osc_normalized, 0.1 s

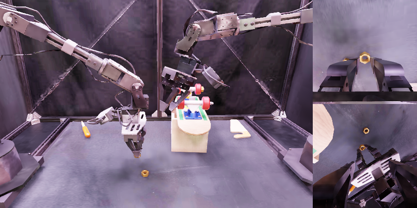R 64 -13 205, -15 31 -94, -81 50 30, 53. L 84 80 51, 2 4 -100, 99 -13 2, 19. Camera -467 43 409, 94 -4 -34, -4 -100 0

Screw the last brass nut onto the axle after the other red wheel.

[0.000, 0.000, 0.000, 0.000, 0.000, 0.000, -0.89, 0.000, 0.000, 0.000, 0.000, 0.000, 0.000, 1.00]
